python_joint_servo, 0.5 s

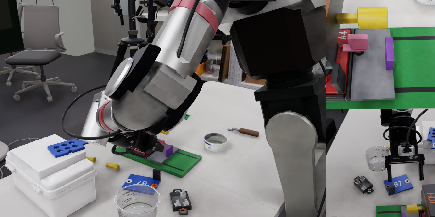R joints -10 -44 -15 -125 67 -90 30, 218 -145 384, -10 91 -40, 99 7 -8, 86. L joints -16 45 -27 -87 -81 -53 6, 254 151 111, 6 -77 -64, -100 -7 -1, 86. Camera -308 795 590, 56 -73 -39, -79 -61 0
right.servo_j([-0.168, -0.775, -0.268, -2.174, 1.164, -1.567, 0.518])
right.gripper.move(0.086)
left.servo_j([-0.285, 0.790, -0.465, -1.520, -1.417, -0.932, 0.105])
left.gripper.move(0.086)

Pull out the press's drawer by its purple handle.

left.servo_j([-0.293, 0.759, -0.499, -1.516, -1.455, -0.900, 0.082])
left.gripper.move(0.067)
